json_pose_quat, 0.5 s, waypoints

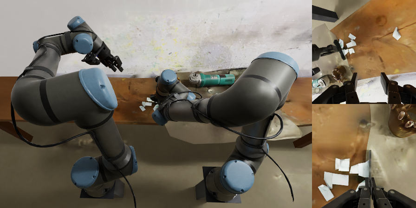R 452 11 21, 17 12 -98, 1 -99 -12, 5. L 550 247 204, -6 -42 -90, 38 83 -41, 51. Camera -134 1 953, 52 3 -85, 3 -100 -1
{"right": {"position": [0.452, 0.011, 0.021], "rotation": [0.061, -0.994, 0.002, -0.087], "gripper": 0.005}, "left": {"position": [0.550, 0.247, 0.204], "rotation": [0.015, 0.194, 0.956, -0.218], "gripper": 0.051}}

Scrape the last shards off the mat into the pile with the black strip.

{"right": {"position": [0.452, 0.053, 0.022], "rotation": [0.061, -0.994, 0.003, -0.088]}, "left": {"gripper": 0.050}}
